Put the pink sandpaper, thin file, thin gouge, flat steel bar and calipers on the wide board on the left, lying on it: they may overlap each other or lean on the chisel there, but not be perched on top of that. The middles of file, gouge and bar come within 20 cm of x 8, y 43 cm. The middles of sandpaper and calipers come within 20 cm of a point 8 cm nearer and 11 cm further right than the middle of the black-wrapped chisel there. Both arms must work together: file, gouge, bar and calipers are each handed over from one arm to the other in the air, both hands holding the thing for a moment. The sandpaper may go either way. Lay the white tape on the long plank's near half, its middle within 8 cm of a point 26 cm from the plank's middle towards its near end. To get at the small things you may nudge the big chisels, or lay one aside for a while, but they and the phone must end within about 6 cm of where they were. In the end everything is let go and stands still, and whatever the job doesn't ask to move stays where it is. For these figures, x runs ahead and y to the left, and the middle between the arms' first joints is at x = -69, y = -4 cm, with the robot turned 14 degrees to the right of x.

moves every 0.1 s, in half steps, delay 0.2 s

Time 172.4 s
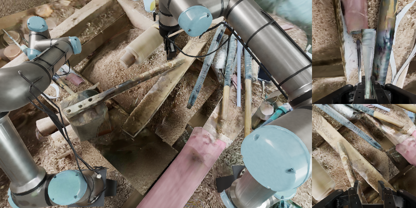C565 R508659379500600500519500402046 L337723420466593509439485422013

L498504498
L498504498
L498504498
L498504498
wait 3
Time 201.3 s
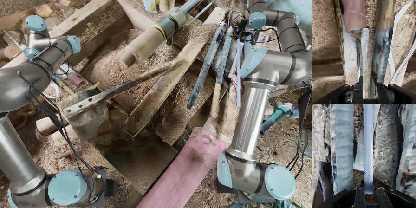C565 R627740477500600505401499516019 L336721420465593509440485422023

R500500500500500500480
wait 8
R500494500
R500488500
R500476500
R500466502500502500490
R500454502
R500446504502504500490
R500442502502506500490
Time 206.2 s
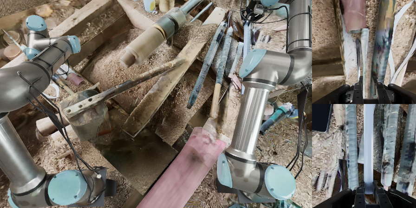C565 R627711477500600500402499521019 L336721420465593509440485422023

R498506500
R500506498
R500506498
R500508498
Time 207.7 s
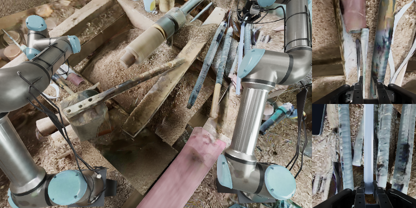C565 R621712476499600500403499524019 L336721420465593509440485422023

R245488397500530502490
R298492412500524502490
R289494389500526502490
R287498365500526502490
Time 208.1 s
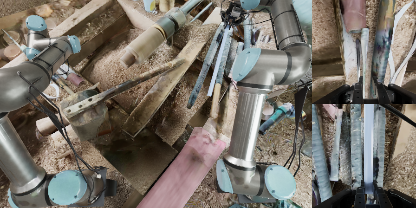C565 R599710470498600500406498533019 L336721420465593509440485422023

R331498387500522502490
R319502363500524502490
R318506341500526502490
R311510314500528502490
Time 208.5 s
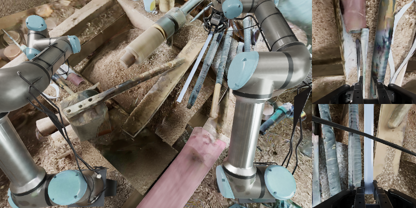C565 R571710455498600500410498544019 L336721420465593509440485422023

R354508346500522502490
R362510339500522502490
R378512340500520502490
R388514340500520502490
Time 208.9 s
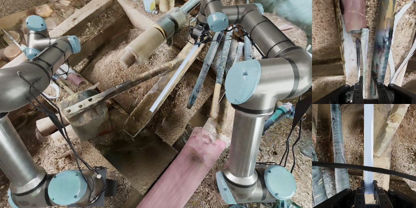C565 R550711436497600500415497553019 L336721420465593509440485422023

R405514355500518502490
R430512384500514500490
R456508422500508500490
R474504453
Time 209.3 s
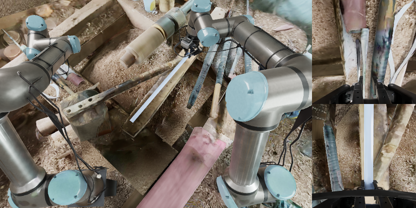C565 R537712418496600500420497560019 L336721420465593509440485422023

R487502475
R495500488
R496500494
hold
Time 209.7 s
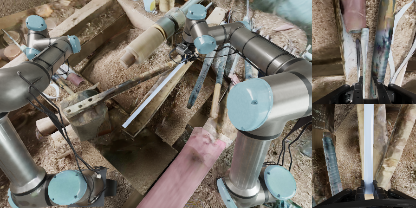C565 R532713411496600500422497562019 L336721420465593509440485422023

hold
hold
hold
hold
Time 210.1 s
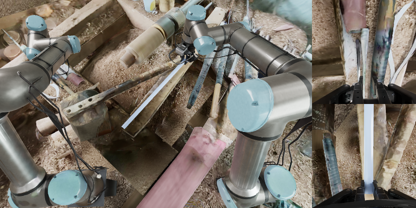C565 R532713410496600501422497562019 L336721420465593509440485422023

R500526502502502502490
R498582498506502508490
R497636490509502514490
R497650484509500514490
R499622486507500512490
R499582488506500508490
R500546492
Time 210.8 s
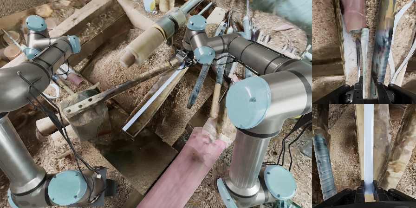C565 R531725410492600504422491562019 L336721420465593509440485422023

R500526494
R500514496
R500510498
R500506498
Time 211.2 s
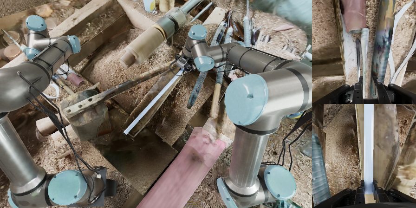C565 R531732409489599506422488562019 L336721420465593509440485422023

R500506500
R500506500
R500506500
R500504500
R500504500
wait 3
R502502500498500500514
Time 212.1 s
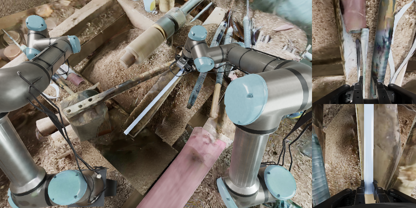C565 R531733408489599506422488562020 L336721420465593509440485422023

R502502500500500500508
R502500500500500500508
R500500500500500500508
hold
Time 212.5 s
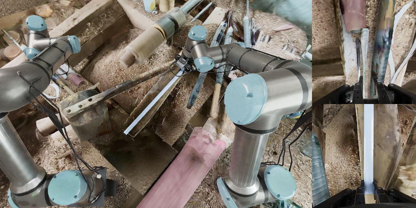C565 R531733408489599506423488562022 L336721420465593509440485422023

hold
hold
hold
hold
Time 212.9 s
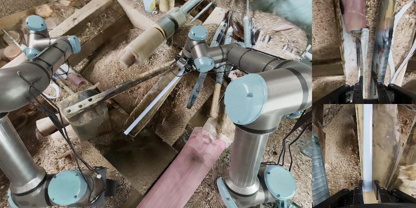C565 R531733408489599506423488562027 L336721420465593509440485422023

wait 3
R502488498
R502476498
R502464498
R504452498
R504458500
R504456500
R504456500
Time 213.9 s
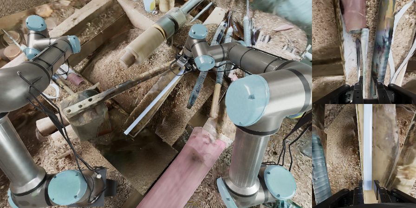C565 R532730408489599505423488562027 L336721420465593509440485422023

R504452498
R504448498
R506446498
R506446498
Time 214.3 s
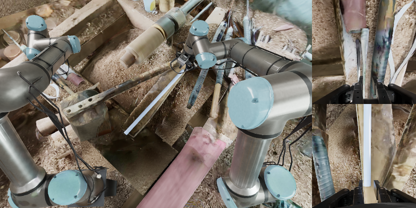C565 R532725408489599505423488562027 L336721420465593509440485422023

R504454500
R504454500
R504454498
R504452498
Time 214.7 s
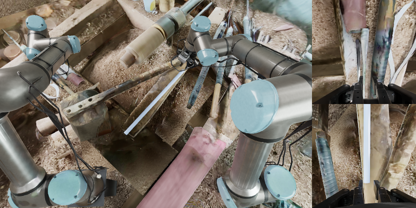C565 R532720407489599505423488562027 L336721420465593509440485422023

R504460498
R504470500500500500510
R502480500500500500510
R502488502500500500510
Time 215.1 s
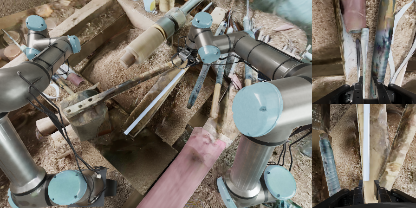C565 R533715407489599505423488562027 L336721420465593509440485422023

R502492502500500500510
R502494502
R502494502
R502496502
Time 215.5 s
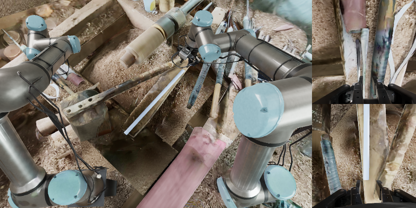C565 R533713407489599505423489562038 L336721420465593509440485422023

R500496500
hold
hold
hold
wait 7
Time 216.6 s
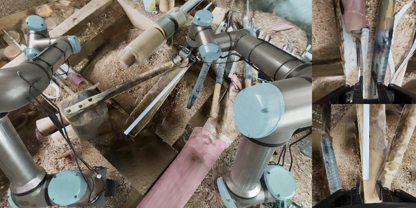C565 R533713407489599505423488562038 L336721420465593509440485422023

R512502507500498500500
R545508520500494498500
R594514539500490494500
R653522558500484492500
R711532571501478488500
R759538575499474486500
R713532557499478490500
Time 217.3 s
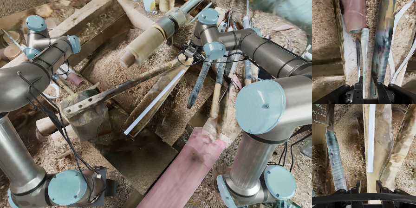C565 R539713410490599505421489560038 L336721420465593509440485422023

R734534550497476488500
R746536539495474490500
R697528526494480492500
R709530519494478492500
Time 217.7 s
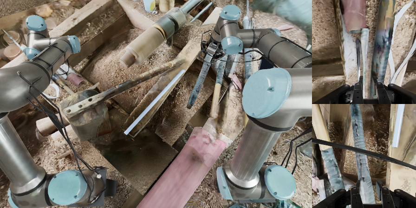C565 R570717419495600505414493551038 L336721420465593509440485422023

R704528510492480492500
R694528504492480494500
R660522500494484496500
R612516498496488498500
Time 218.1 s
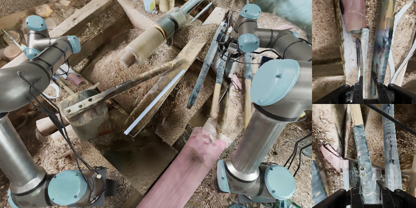C565 R595721422498600502410498543038 L336721420465593509440485422023

R568512497496492498500
R536508498
R518506499
R508504500
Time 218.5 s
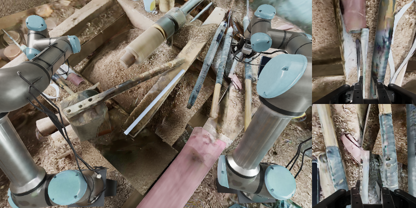C565 R610722422500600500407500538038 L336721420465593509440485422023

R504504500
R502504500
hold
hold
